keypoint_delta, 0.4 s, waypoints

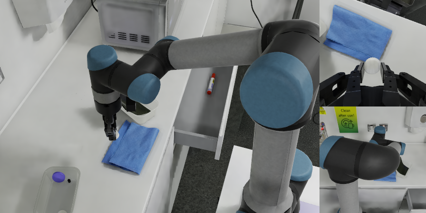R -144 894 750, 1 100 0, 6 0 -100, 30. Camera 1041, 0 72 69, 100 0 0

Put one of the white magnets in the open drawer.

R640491643498501472498501532
